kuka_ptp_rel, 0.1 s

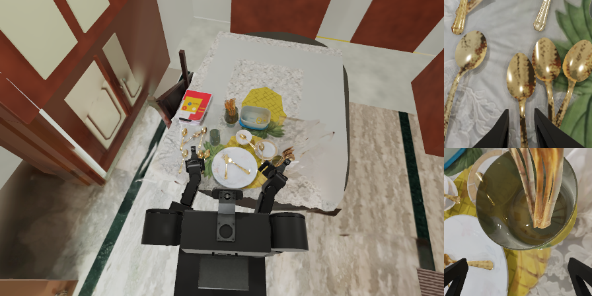R joints -2 -10 -11 -119 0 -24 81, 373 -239 119, 60 -3 -80, -52 -78 -36, 99. L joints 8 -4 -17 94 1 26 -66, 448 173 32, 58 10 -81, 16 -99 0, 25. Camera -132 13 1248, 49 1 -87, 4 -100 1

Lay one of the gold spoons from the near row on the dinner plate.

L: PTP_REL {A1 0.05, A2 0.08, A3 0.01, A4 -0.35, A5 0.05, A6 -0.03, A7 0.45}
L: GRIP(25.3)
